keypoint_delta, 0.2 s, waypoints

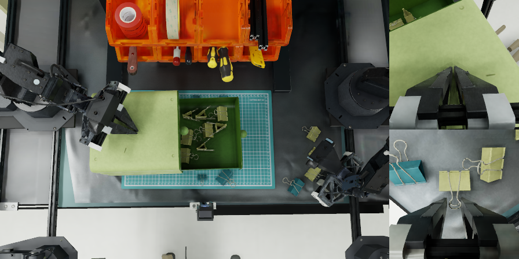R 364 967 36, -13 99 11, 66 0 75, 16. L -142 771 137, 68 67 -30, -40 0 -92, 0. Camera 1008, 0 98 18, 100 0 0

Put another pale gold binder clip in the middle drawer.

R499504499511500513492499492 L499507501495505502495505502
